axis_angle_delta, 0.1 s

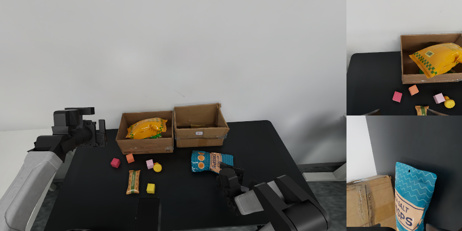R 326 -232 86, 79 -22 -57, -55 14 -82, 73. L 340 299 315, 76 -1 -65, 0 -100 1, 74. Camera -76 -43 887, 70 4 -72, 2 -100 -4

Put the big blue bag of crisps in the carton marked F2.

right position: 0.0 0.0 -0.2; rotation: -0.58 0.63 0.52 0.2
left position: 0.0 0.0 0.0
